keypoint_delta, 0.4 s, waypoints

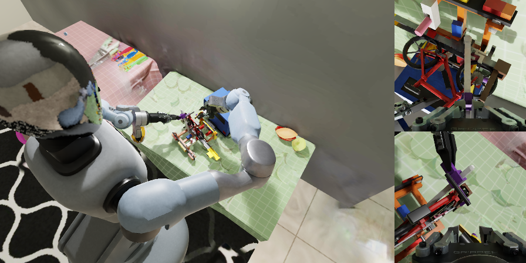R 16 961 742, -52 77 38, 6 -41 91, 28. L -93 970 720, 82 44 36, -55 46 70, 10. Camera 1122, 0 84 55, 100 0 0

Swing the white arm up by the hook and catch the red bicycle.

R500500500500502496500498504 L499503498504496492494505506
